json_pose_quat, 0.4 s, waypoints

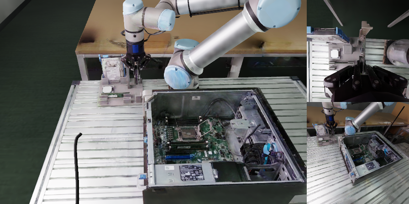R 45 -230 131, -6 0 -100, -7 100 1, 16. Camera 981 -187 764, -75 3 -66, 3 100 0
{"arm": {"position": [0.045, -0.230, 0.131], "rotation": [0.032, 0.036, -0.999, -0.003], "gripper": 0.016}}

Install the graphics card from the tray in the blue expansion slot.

{"arm": {"position": [0.083, -0.212, 0.251], "rotation": [0.030, 0.155, -0.987, -0.003], "gripper": 0.000}}
